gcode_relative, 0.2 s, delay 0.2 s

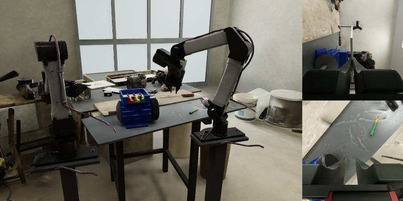R 263 -199 159, 65 -34 -68, -56 -82 -12, 24. L 352 221 188, 64 -77 -1, 2 1 100, 4. Camera -779 217 484, 91 -26 -32, -27 -96 0

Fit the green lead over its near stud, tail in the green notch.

T1 G91 G1 X9.4 Y-21.9 Z-17.9 A-0.4 B0.4 C-4.0 S24.0
T2 G91 G1 X0.0 Y0.0 Z0.0 A0.0 B0.0 C0.0 S0.0
